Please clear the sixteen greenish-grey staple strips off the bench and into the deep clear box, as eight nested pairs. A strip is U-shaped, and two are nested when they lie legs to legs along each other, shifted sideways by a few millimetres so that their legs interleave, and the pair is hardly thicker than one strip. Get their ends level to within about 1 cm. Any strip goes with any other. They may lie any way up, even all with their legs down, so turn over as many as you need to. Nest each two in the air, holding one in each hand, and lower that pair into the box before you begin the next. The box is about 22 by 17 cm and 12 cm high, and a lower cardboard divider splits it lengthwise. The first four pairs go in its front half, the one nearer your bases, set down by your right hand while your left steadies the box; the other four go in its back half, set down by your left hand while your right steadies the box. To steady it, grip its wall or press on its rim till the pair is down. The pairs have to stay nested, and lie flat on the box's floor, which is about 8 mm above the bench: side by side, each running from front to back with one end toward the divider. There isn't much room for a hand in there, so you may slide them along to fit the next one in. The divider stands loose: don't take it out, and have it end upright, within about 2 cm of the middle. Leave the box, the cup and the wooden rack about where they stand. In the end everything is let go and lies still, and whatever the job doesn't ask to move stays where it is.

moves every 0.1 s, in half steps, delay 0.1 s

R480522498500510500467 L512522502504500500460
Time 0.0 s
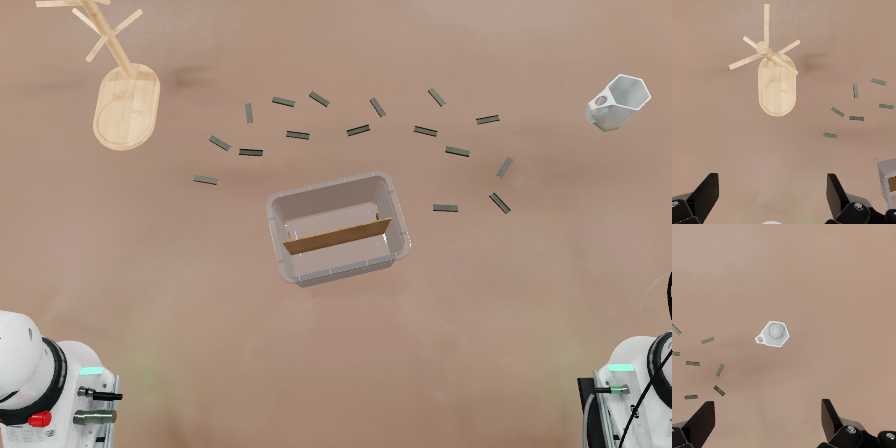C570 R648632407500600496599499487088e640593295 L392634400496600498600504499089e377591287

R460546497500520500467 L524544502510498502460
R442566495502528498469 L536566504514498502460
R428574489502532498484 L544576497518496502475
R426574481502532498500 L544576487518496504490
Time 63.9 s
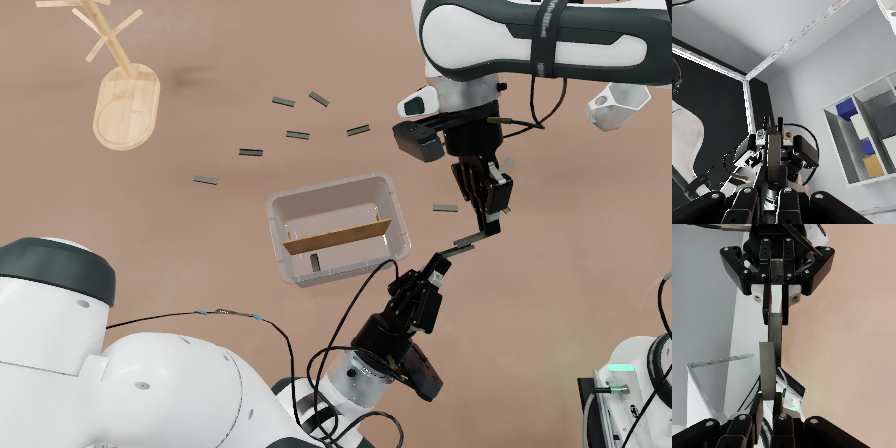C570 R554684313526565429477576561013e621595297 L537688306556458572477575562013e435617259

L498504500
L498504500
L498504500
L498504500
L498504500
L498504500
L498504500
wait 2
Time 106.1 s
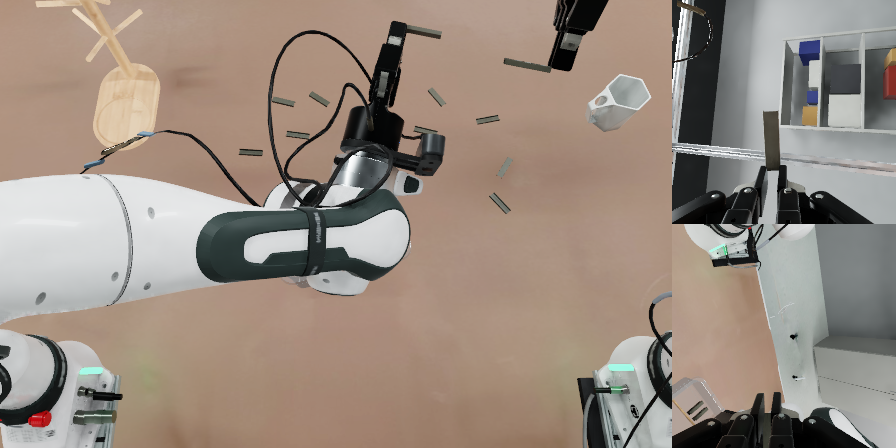C570 R561628341482567428484426435011e628593292 L520649375523470593505595529013e416601270

L529480446522504488490
L529480442522504488490
L529478440524504488490
L533472430528502486490
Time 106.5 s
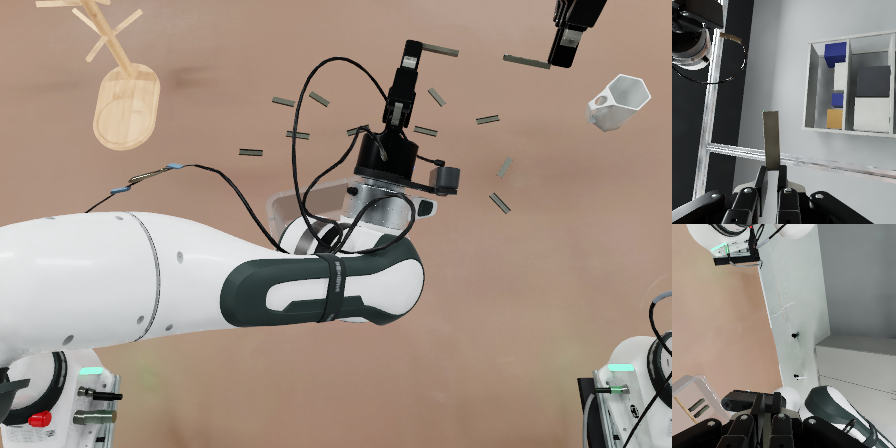C570 R560627341482568429484427434011e628593292 L524646364523458588507591541013e420603266

L527480444522504488490
L533478442522504488490e536528482
L535474442524504490490
L537470441526504488490
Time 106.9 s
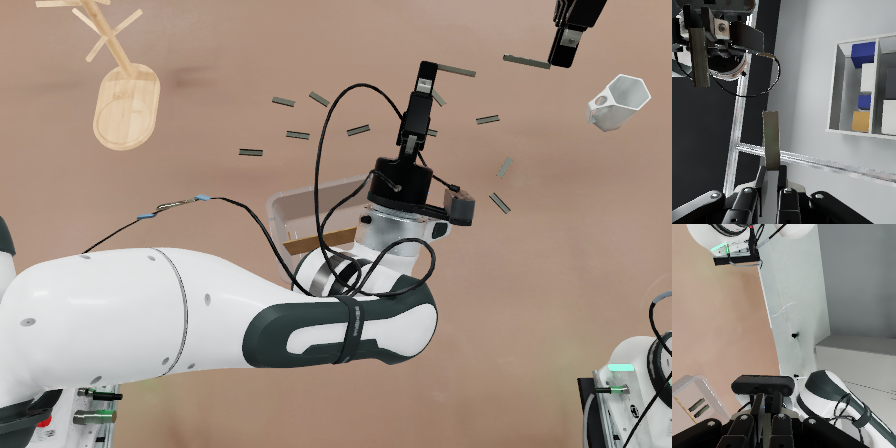C570 R560627341482568429484427434011e628593292 L528642354521447582510585552013e425607263

L535474452522504492490
L538472471518504494490
L540468487516504496490
L540464499512504496490
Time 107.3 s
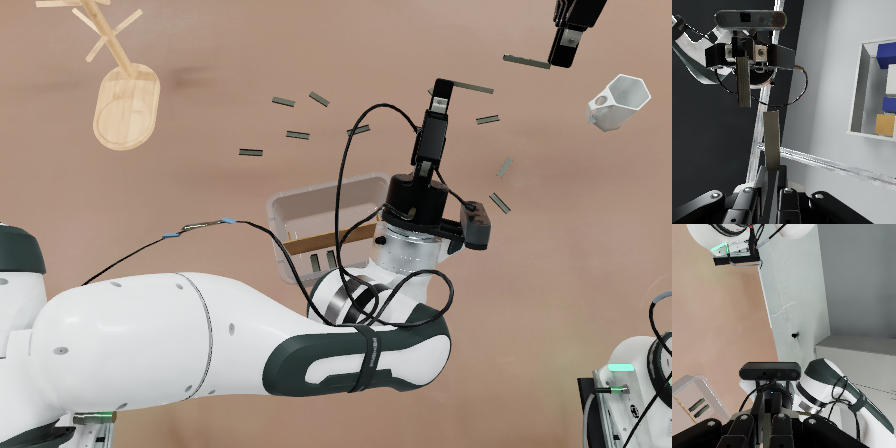C570 R560627341482568429484427434011e628593292 L532639346519439577514579560013e429610260

L538464503512504498490
L534468506512504498490
L532474508510504500490
L530476508510504500490
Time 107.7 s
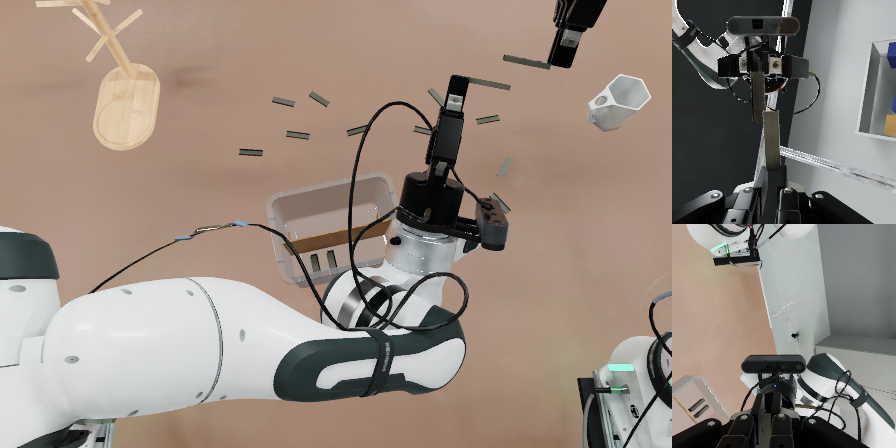C570 R560627341482568429484427434011e628593292 L535635345517436575515577562013e430612259

L530478508510506500490
L530478508510506500490
L528480508510506500490
L526484510510506502490
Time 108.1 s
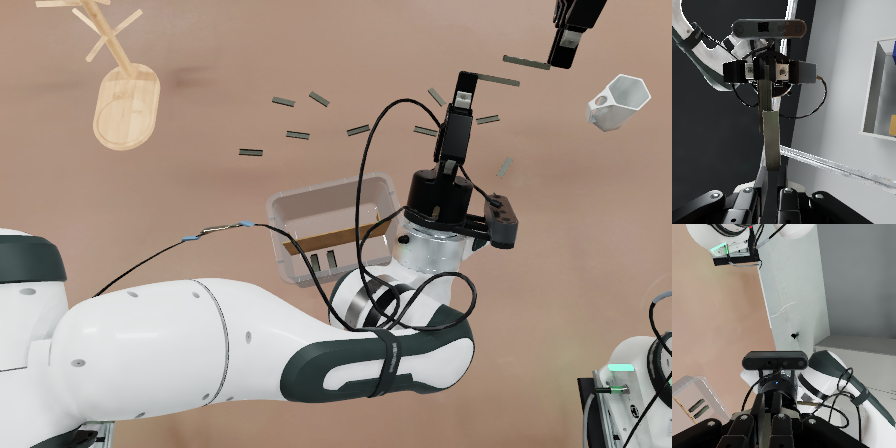C570 R560627341482568429484427434011e628593292 L537633344516435574515576563013e432613259

L522486510510506502490
L520490510508506502490
L518490510508506502490
L518490508508506502490
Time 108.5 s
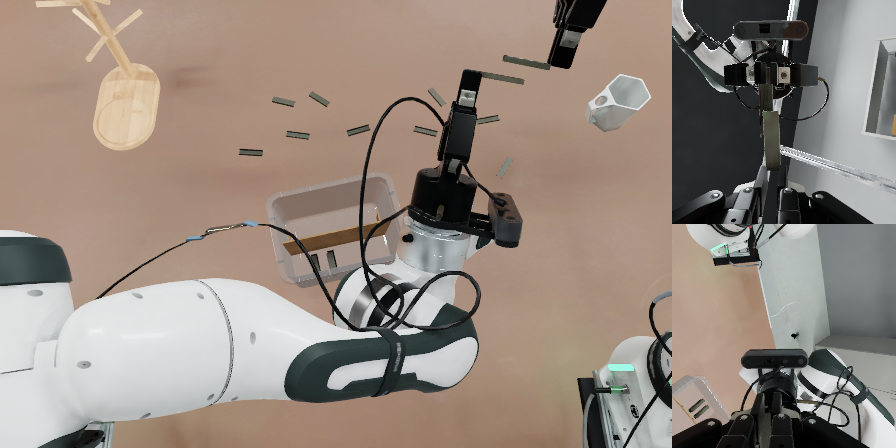C570 R560627341482568429484427434011e628593292 L538632344516434574515575564013e432614259

L516488508508506502490
L514490508506506502490
L512494506504506502490
L508498504
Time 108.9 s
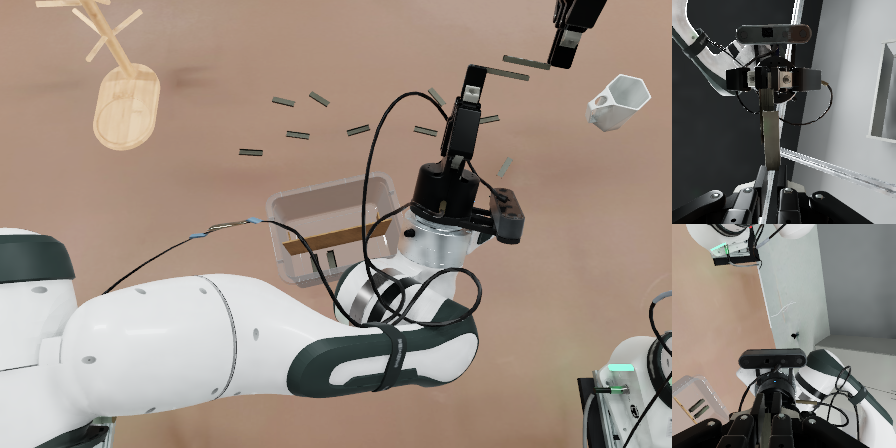C570 R560627341482568429484427434011e628593292 L539631345517432571515574566013e433615260

L506502500
L504504500
L502504500
hold
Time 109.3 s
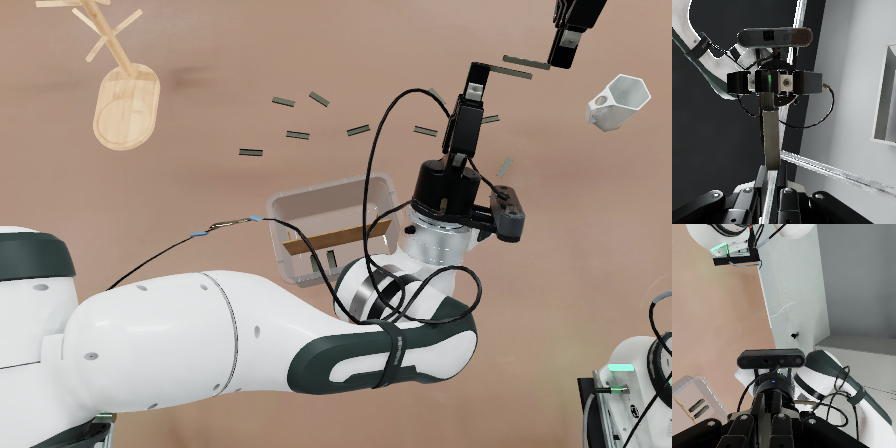C570 R560627341482568429484427434011e628593292 L540630345518432571515573567013e433615260

hold
hold
hold
hold
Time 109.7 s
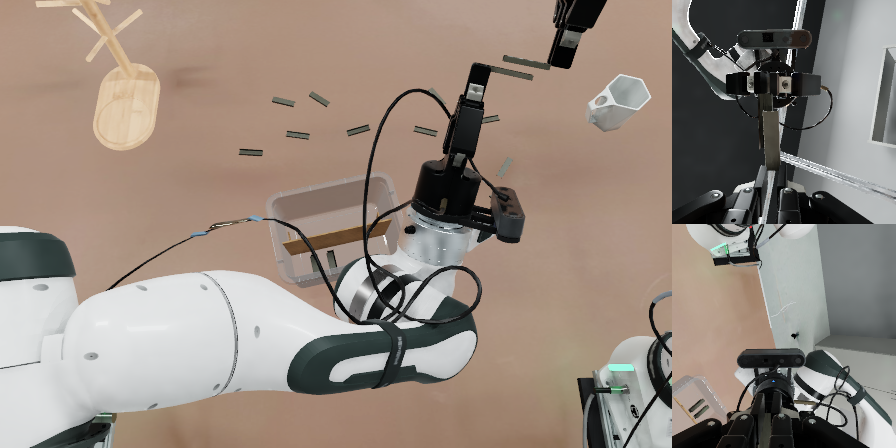C570 R560627341482568429484427434011e628592292 L540631346519432571516573566013e433615260

R500504492502502496490
R498508486504504494490
R498510482506504492490
R492510480504504494490
R488508478502504494490
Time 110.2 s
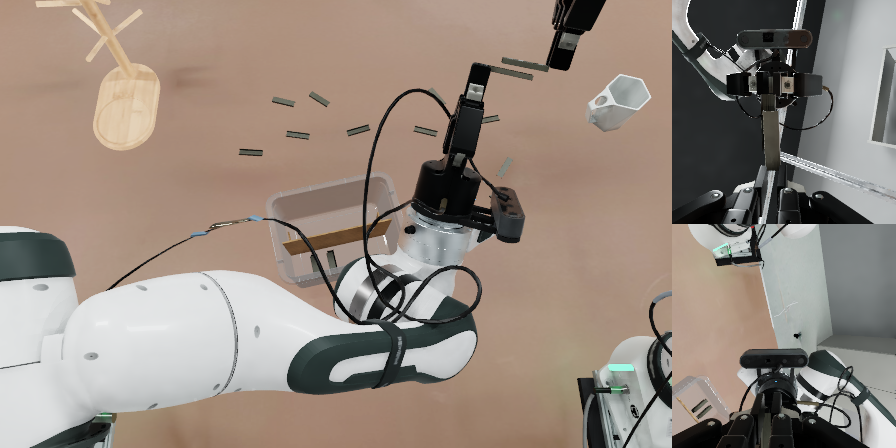C570 R560628341483569430483428433011e629592292 L540631346519432571516573566013e433615260

R486508482502504496490
R488508486500504496490
R492508488
R494506490500504496490
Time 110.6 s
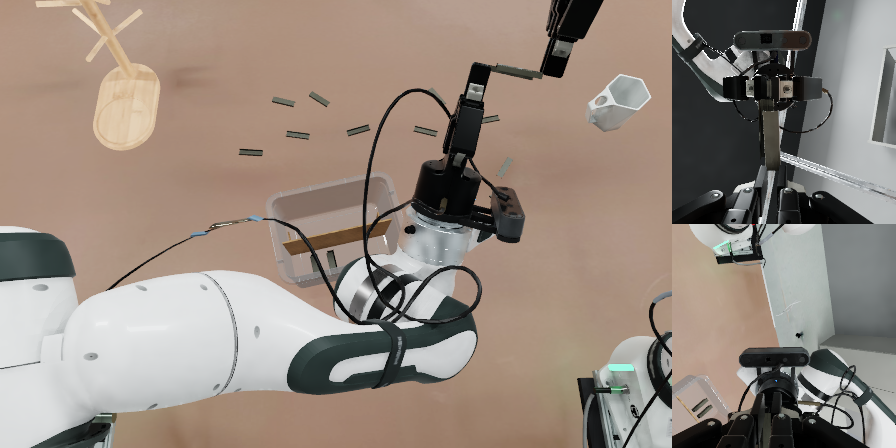C570 R559629340483570430483428433011e629592290 L541631345519432571516573566013e433615260

R496504492
R496502492
R496500490
R496500490
R496500490
R498500490
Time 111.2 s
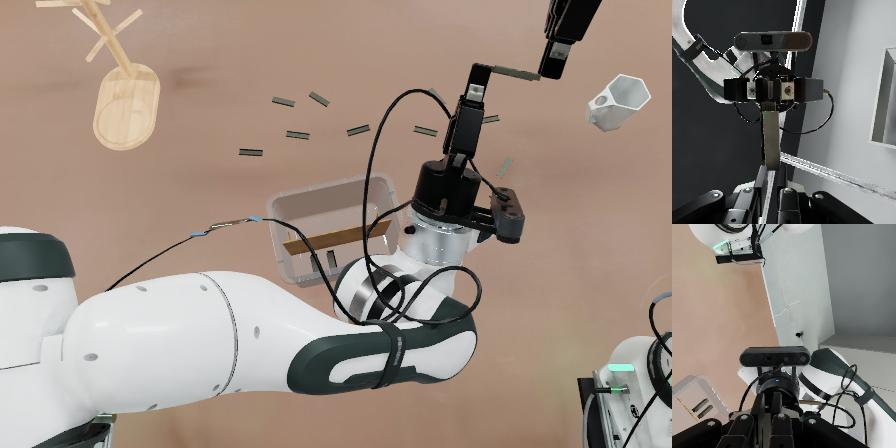C570 R558630340482570430482428433011e629592290 L541631345519432571516573566013e433615260

R498500492
R500500494 L496498502
L496498504
L496496504
